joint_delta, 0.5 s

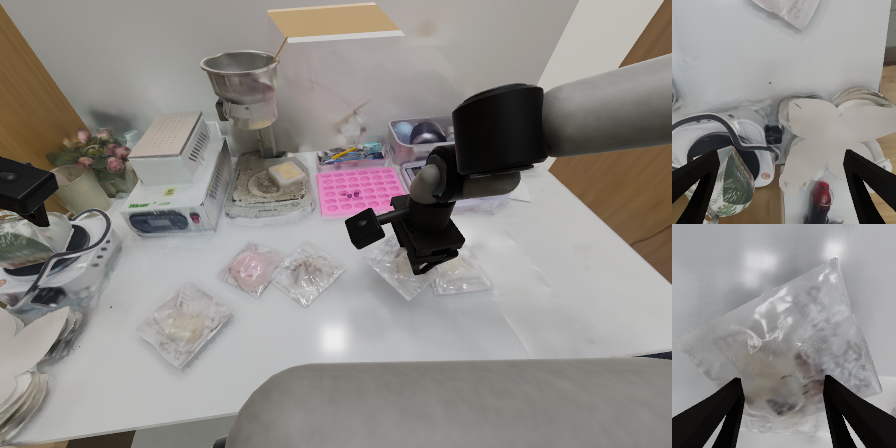R joints -95 49 -90 -135 28 58 -49, 330 -67 74, 2 -1 -100, 98 20 2, 53. L joints -98 112 -84 -112 4 -10 -87, 269 436 184, -1 0 -100, -100 3 1, 88. Torso joints 440. Base. Camera 67 59 427, 69 -1 -72, -2 -100 0

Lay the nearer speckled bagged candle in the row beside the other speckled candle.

R605326528598532572580494 L500500500500500500500501 B500500501
